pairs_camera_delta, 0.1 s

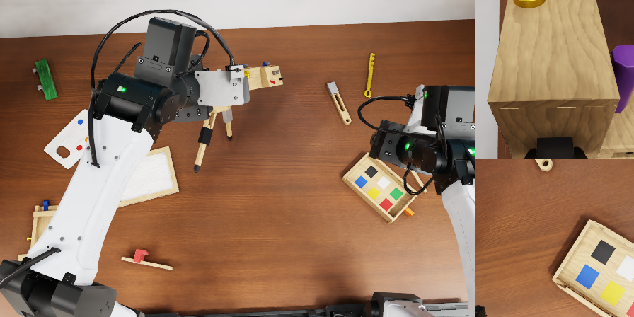R 288 -26 743, -3 -13 99, 95 30 7, 65. L -59 -131 708, 27 -25 93, 11 97 23, 14. Camera 896, 0 -37 -93

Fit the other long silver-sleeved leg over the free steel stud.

R: position x=-2 y=-25 z=+9 rotation rx=-3.9 ry=-3.6 rz=+13.4 grip=+1 | L: position x=-17 y=-6 z=-21 rotation rx=+5.5 ry=-11.1 rz=+8.8 grip=-14
